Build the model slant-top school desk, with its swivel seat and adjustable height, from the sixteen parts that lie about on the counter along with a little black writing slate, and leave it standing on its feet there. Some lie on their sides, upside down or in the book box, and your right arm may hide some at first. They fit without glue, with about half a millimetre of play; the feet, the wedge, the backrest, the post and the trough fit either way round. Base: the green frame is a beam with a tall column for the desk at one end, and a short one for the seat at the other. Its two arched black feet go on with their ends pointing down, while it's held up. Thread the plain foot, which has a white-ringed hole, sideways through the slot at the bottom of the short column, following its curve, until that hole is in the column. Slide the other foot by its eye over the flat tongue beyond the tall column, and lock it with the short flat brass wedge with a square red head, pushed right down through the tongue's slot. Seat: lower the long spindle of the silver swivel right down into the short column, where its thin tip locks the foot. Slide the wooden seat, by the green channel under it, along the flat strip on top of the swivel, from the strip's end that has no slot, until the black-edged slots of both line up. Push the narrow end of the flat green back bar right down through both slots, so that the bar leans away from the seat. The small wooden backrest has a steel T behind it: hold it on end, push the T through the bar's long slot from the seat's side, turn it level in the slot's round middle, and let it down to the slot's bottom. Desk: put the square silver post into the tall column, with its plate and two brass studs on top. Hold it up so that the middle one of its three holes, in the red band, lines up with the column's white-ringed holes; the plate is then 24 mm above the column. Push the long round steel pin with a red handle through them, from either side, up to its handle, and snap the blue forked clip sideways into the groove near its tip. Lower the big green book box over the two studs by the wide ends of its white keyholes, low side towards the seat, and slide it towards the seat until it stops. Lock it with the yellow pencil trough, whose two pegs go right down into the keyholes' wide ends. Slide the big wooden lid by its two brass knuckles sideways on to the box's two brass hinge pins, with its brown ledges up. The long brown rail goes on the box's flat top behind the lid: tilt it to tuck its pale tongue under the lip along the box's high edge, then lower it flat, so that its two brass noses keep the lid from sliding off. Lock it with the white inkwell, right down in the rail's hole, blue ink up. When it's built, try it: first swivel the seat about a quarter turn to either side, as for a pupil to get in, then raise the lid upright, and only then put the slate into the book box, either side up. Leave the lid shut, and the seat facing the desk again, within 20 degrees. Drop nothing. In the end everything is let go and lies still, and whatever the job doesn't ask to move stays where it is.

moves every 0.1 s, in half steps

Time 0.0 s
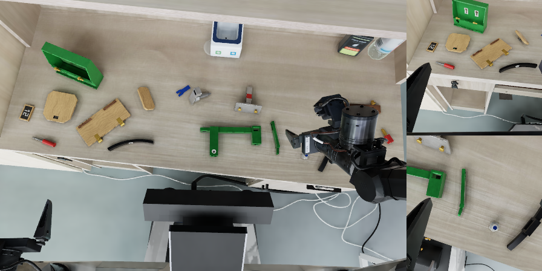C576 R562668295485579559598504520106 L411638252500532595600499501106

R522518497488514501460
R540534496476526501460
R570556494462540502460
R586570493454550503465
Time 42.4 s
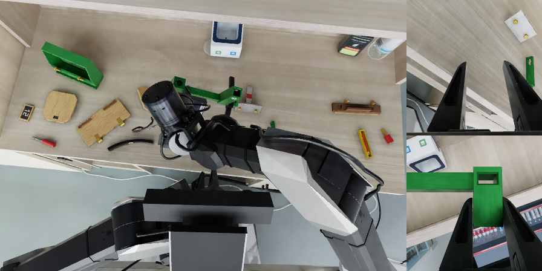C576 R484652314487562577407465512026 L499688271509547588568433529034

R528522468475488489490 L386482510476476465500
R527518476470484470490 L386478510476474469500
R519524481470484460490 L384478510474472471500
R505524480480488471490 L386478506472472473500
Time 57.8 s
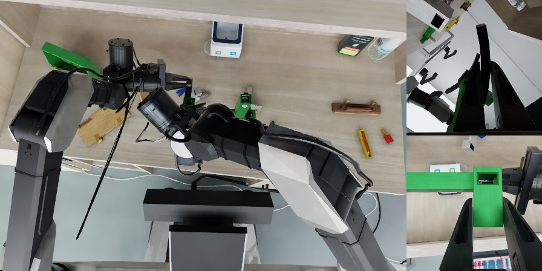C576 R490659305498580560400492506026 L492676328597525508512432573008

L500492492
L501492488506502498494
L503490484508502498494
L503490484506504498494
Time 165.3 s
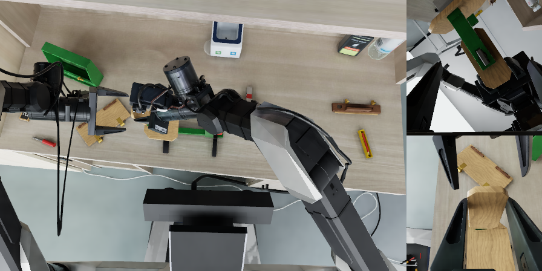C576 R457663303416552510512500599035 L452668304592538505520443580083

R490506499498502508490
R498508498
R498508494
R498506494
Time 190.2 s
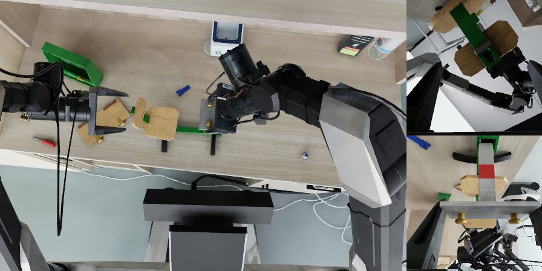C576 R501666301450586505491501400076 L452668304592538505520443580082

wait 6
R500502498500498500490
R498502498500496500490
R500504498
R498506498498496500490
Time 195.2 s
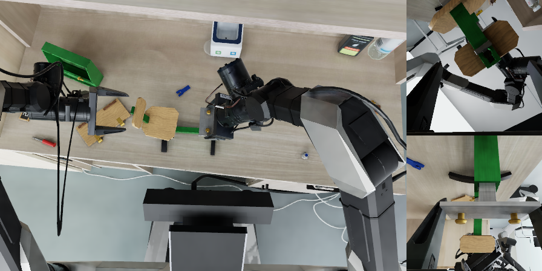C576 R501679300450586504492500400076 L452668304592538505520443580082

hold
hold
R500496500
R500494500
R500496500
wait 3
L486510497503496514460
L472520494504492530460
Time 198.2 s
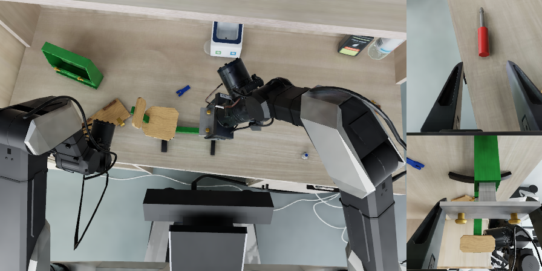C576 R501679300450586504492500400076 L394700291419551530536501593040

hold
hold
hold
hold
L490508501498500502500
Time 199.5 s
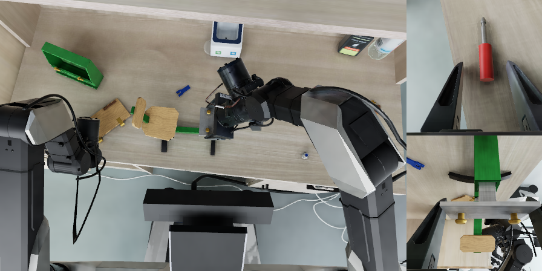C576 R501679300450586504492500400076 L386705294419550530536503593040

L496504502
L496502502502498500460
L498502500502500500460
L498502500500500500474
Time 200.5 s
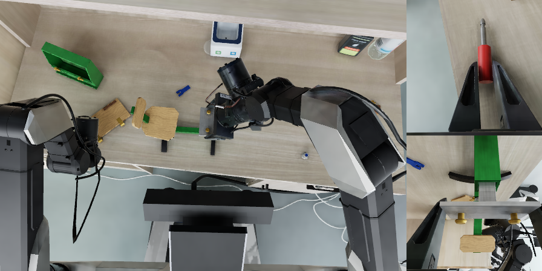C576 R501679300450586504492500400076 L385704294419550530536502593012

L500454502
L500466502
L500484502
L500496500
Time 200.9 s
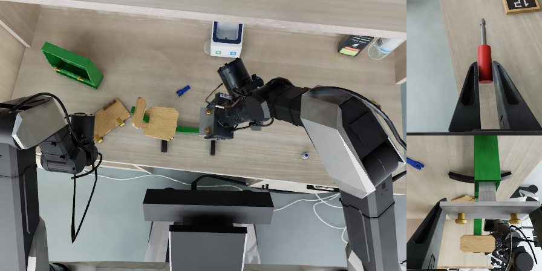C576 R501679300450586504492500400076 L385699295419549531536501593012

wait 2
L523496485500508498490
L546494469502516498490
L579492452502526496490
L597490443504532494490
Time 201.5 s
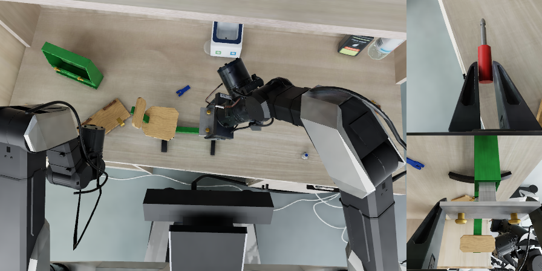C576 R501679300450586504492500400076 L395698288424551540546498589012

L607492438502538494490
L607490438502538494490
L609490442500538494490
L611490448502540494490
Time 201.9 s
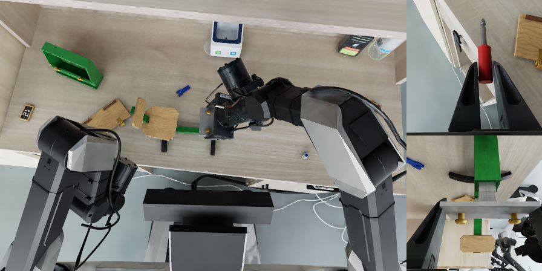C576 R501679300450586504492500400076 L413696278436552556562494578012

L616490458502540494490
L618490461502540494490
L625488475504540492490
L629486483505540490490
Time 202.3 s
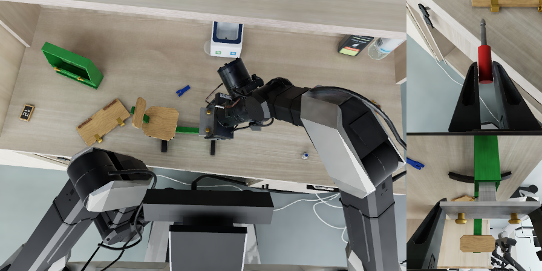C576 R501679300450586504492500400076 L437694269456554572582491556012

L628486491507540490490
L628486495505538490490
L626486503505536488490
L627486509505536488490
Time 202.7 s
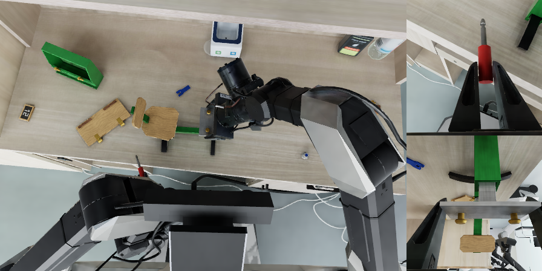C576 R501679300450586504492500400076 L461692269480553582594486532012

L621488515507534488490
L617490518505532488490
L615490524505530488490
L618488528505530488490
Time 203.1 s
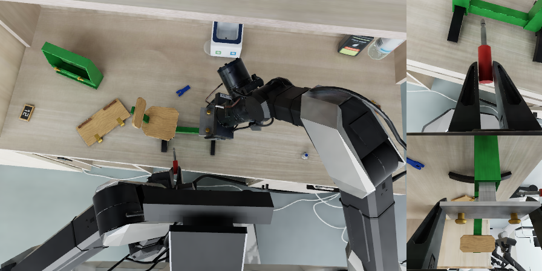C576 R501679300450586504492500400076 L483690273503552585598481508012

L614486532505530488490
L608484534505528490490
L566482534504514492490
L528484531502504494490
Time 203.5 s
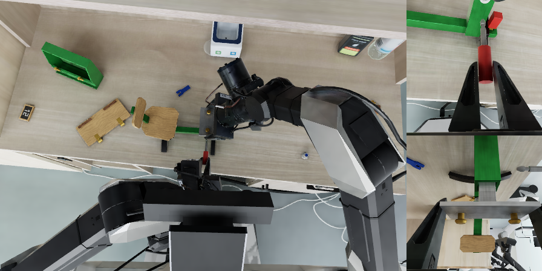C576 R501679300450586504492500400076 L501688278519549585597475492012

L505488522
L503488516
L502492508
L502492508
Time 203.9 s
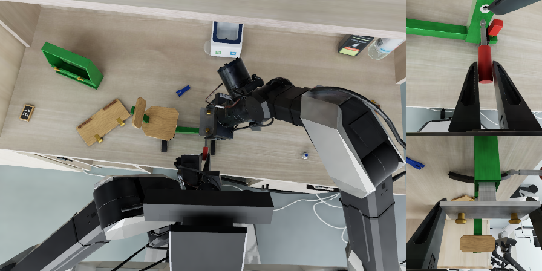C576 R501679300450586504492500400076 L501687281520550585597476492012

L502494506
L502494504
L504494502
L504494502
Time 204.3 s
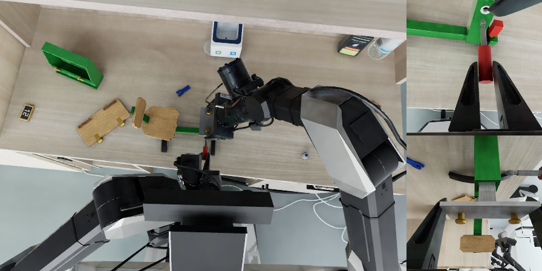C576 R501679300450586504492500400076 L500687281519550585597476492012

L504494502
L502496502
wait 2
L502496502
L504494504502498498490
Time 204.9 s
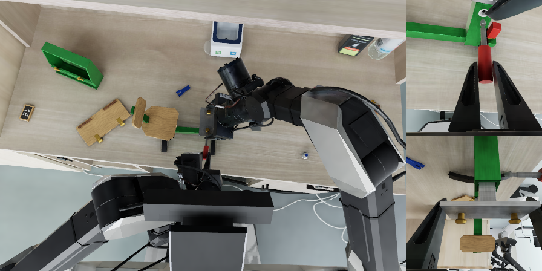C576 R501679300450586504492500400076 L501686282520549585597475492012

L504494506
L502498504
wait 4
L496502500
L494506500
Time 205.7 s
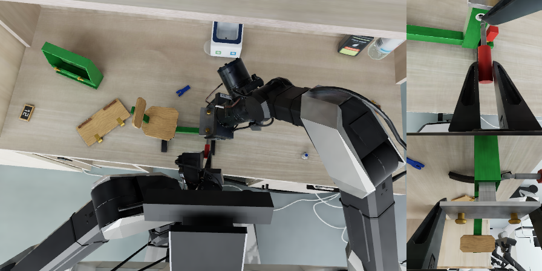C576 R501679300450586504492500400076 L502685283520548585596474492012

L496506504
L498504506
L499504510
L501502512
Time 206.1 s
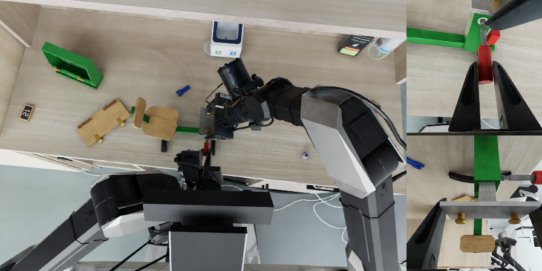C576 R501679300450586504492500400076 L501685284520548585596474492012

L501502516
L501502516
L499500514
L499500512
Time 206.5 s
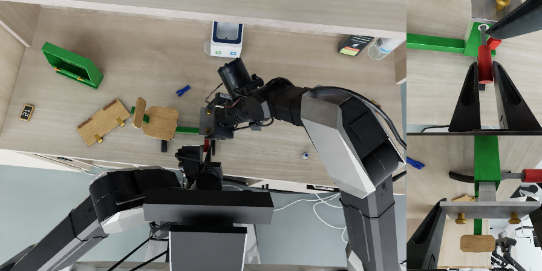C576 R501679300450586504492500400076 L501686287520548585596475492012

L501500514
L501500514
L499500516
L499500514
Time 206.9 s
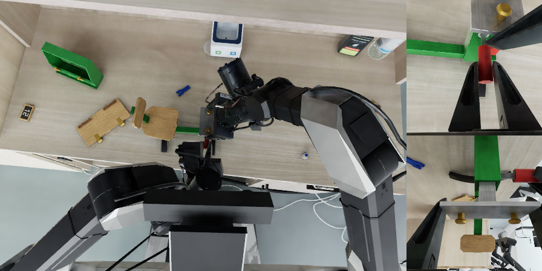C576 R501679300450586504492500400076 L502686289520548585596475492012

L499500512
L501500512
L501500516
L499500514
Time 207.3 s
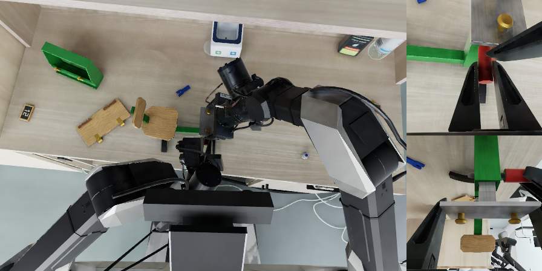C576 R501679300450586504492500400076 L502686292520548585596475492012

L499500512
L501500514
L499500514
L498500508
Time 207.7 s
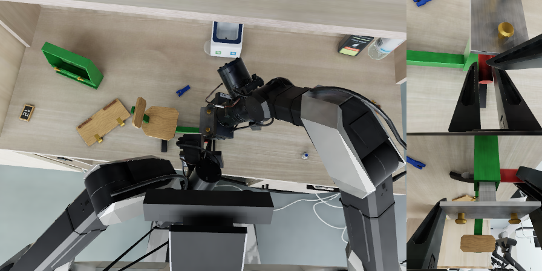C576 R501679301450586505492501400076 L502686293520549585596475492012

L498500506
L498500506
L498500506
L498500504
hold
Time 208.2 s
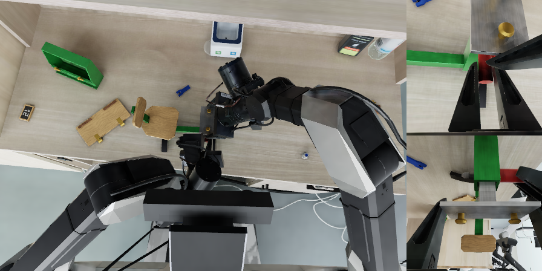C576 R501679301450586505492501400076 L502686293520549585596475492012

hold
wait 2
R500500498500500500514 L498500502500500500516
R500500498500500500507 L498500502500500500516
R500498500500500500505 L500502500500500502513
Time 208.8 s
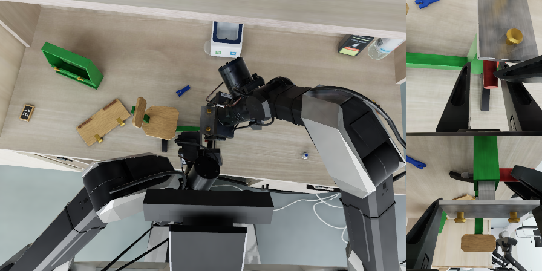C576 R501679301450586505492500400083 L501686295519549585597475493026

L506500492
L506500492
L504500494
L504502496
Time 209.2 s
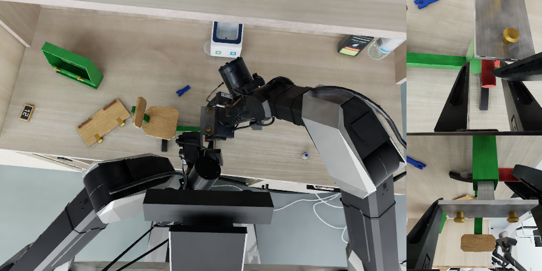C576 R501679301450586504492500400082 L502686294519549585597475493027

R508488502 L499494484
R516474501 L496486470
R526452503504498502500 L496470456500502498506
R532438502506496504500 L493458448498502498506
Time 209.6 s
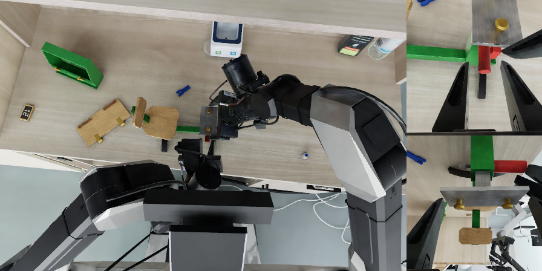C576 R502675300450586504493501400082 L501683290519548585597475492029

R526434503515478513500 L488422463494510504500
R514434503525458525500 L485394481493518510500
R512438503530450528500 L474402531487534517500
R512438501530448530500 L466436566479550525500
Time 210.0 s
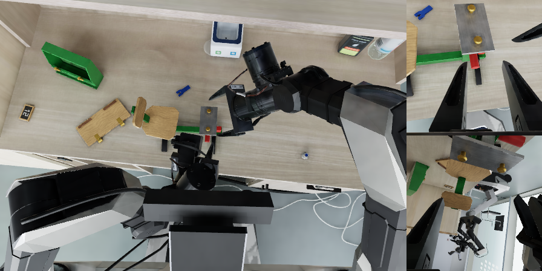C576 R505661299435576499524519405082 L499667287531559575595485472032

R510436501530448530500 L448478603476548531500
R508436506532448530500 L450498619476548531500
R508436506532448530500 L451510625476550533500
R508438508530448530500 L451516625478548533500
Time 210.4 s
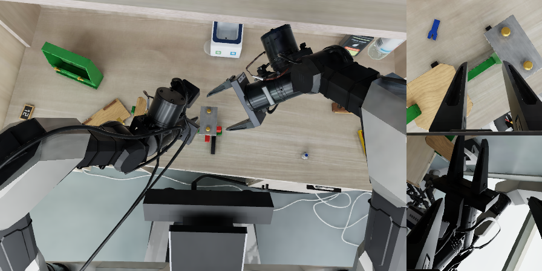C576 R506647298422561485551548429082 L491668306539579547577499437032

R506454506523456525500 L458538618480542529500
R504466508519464519500 L466562610481536525500
R502484506511480511500 L477590593485524519500
R500496508504492506500 L487604583489516513500
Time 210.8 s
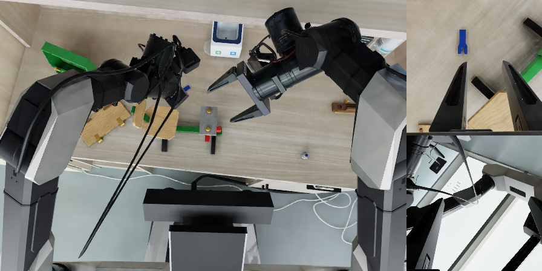C576 R507640298420553474558563448082 L486679325536589529559502420032

R502502504 L495598562492510508500
R502502504500498500500 L501584550496504504500
R502500504 L506556536
R502502504 L508534530
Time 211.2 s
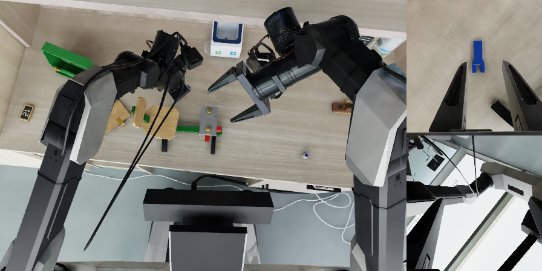C576 R507640298420553473559563449082 L486693333534591525556502417032

R502502504 L505518518
R502502504 L503510512
L498508506
L498508504
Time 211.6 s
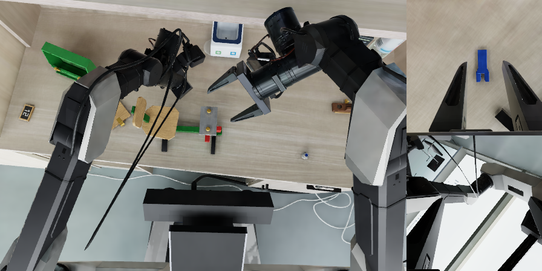C576 R507641298420553473559563449082 L488695336534590525556502417032

L496506502
L496504502
L496504500
L496504500
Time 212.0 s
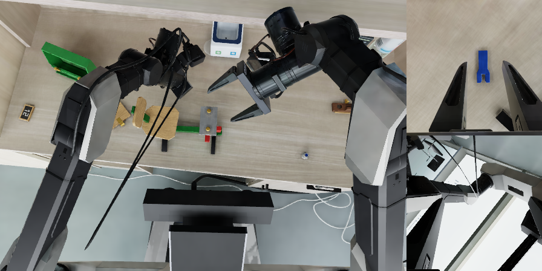C576 R507640298420553473559563449082 L488695336534590525556502417032

L496504500
hold
hold
hold
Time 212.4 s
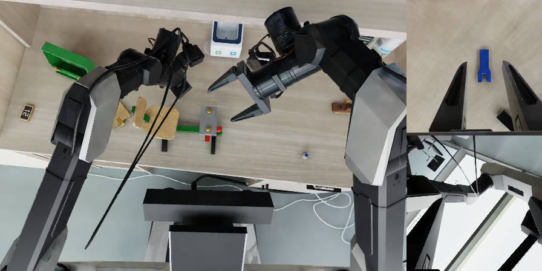C576 R507640298420553473559563449082 L487695336534591525557502418032

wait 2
L500514498
L498530496
L496544494
L494552492
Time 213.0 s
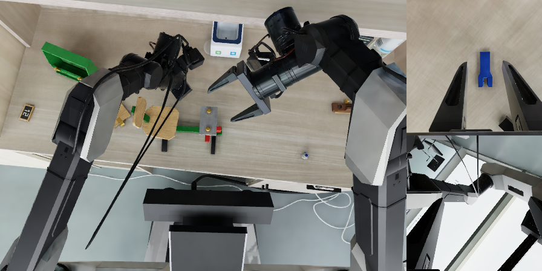C576 R507640298420553473559563449082 L487700336535590526557502418032

L494542494
L496530496
L498516498
L498510500
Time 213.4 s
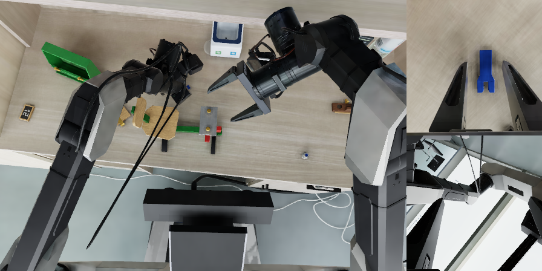C576 R507640298420553473559563449082 L486706335534590526557502418032

L500508500
L498506500
L500506498498500500468
L498506498498500500468
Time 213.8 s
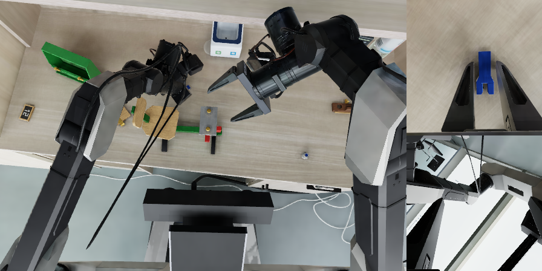C576 R507640298420553473559563449082 L487706335535590525556501417015

L498506498498500500481
L496508498498498502490
L496508496498498502490
L496508496498500502490
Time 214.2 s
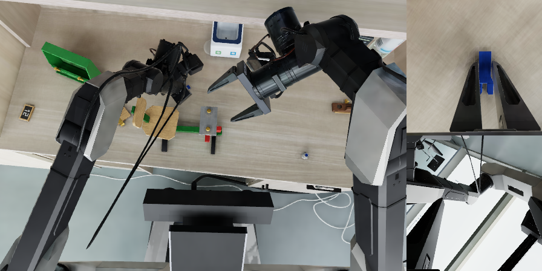C576 R507640298420553473559563449082 L487706336535590525556501417011

L498496500
L500490500
L502474502
L504462504
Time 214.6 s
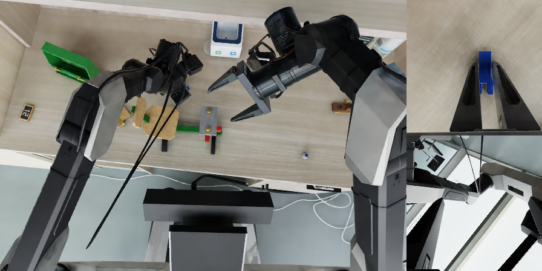C576 R507640298420553473559563449082 L486706334534591523556500417011

L506468504
L509472510
L506480506
L506484504
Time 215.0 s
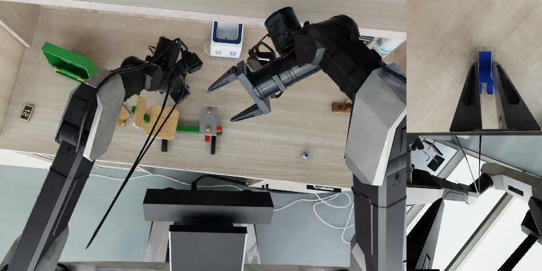C576 R507640298420553473559563449082 L486704335533591523556500417011

L506484504
L506484506
L506486504
L506492502
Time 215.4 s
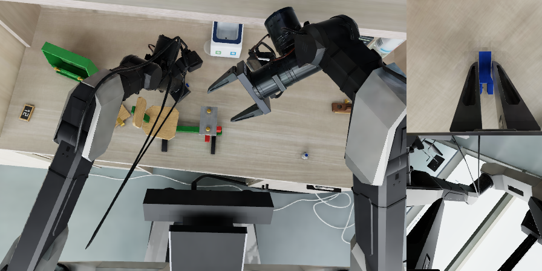C576 R507640298420553473559563449082 L486702335534591524556501417011

L504498500
hold
hold
hold
R483508489510508493460 L504486496
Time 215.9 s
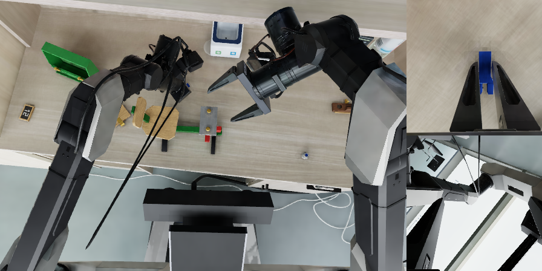C576 R507642299420554475559562448075 L486702335534591524556501417011

R467514480517518487460 L507474490
R456508460521518485462 L503450480
R452496459525518487481 L498436472
R468492470516510493492 L482422463500502498490
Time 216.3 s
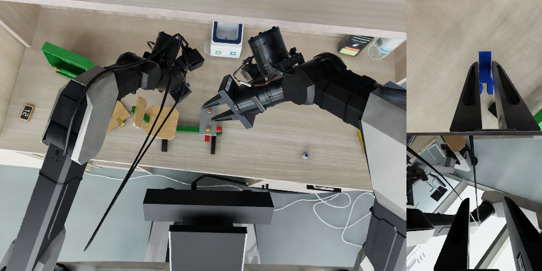C576 R499646295424565493559562448031 L487692331534591524556500417011

R483492477506502498500 L474410457500502496490
R494494492 L465404450498504496490
R496500496502502498500 L463402448498504494490
R498500496 L463402444498506494490
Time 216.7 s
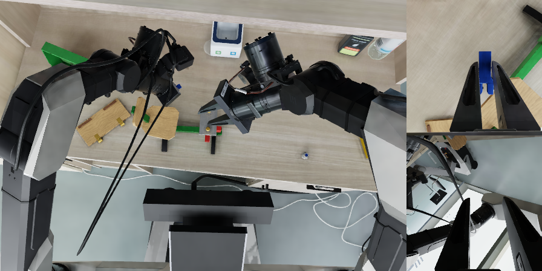C576 R498645294425566496558563448030 L481674322539590522554498416011

R496500496 L463404442498506492490
R498498496 L465404442497508490490
R498498496 L465406442495508490490
L469406440495512486490
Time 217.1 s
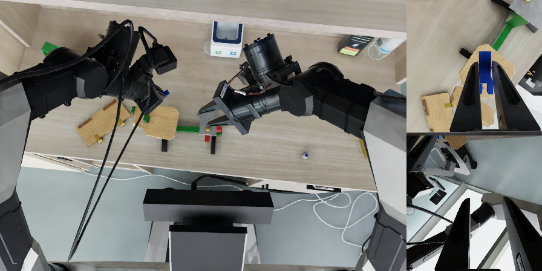C576 R498645293425566496559563448030 L476655310547587517548491413011

L471406438495516482490
L478410431490522470490
L486412425486530461490
L488420423484534459490
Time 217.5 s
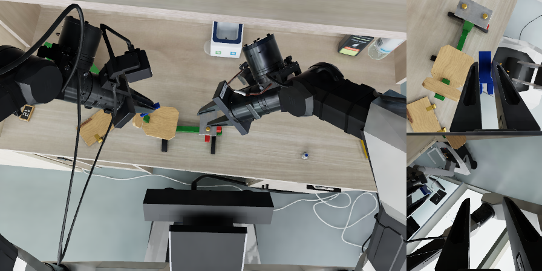C576 R498645293425566496559563448030 L473637295568574499525475407011

L490422424484534457490
L494422426483534455490
L496422428483536453490
L516484463484532461490
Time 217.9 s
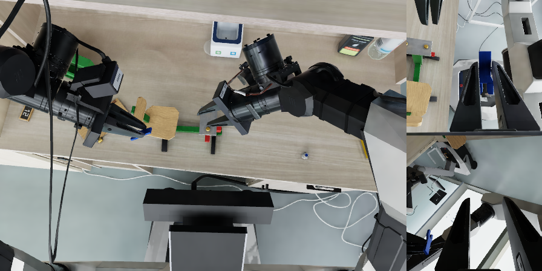C576 R498645293425566496559563448030 L474621280584546472489464407011

L536548500484526467490
L545598526485518481490
L546610536485512491490
L544604542494508492490
